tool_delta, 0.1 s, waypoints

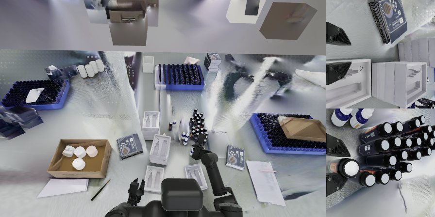R 344 1203 616, 28 74 61, 91 -1 -41, 29. L -121 1170 322, 11 58 81, 99 0 -14, 33. Camera 1296, 3 77 64, 100 -3 0

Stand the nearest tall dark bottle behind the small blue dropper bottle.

R493490483501500501471 L501499500500501500501
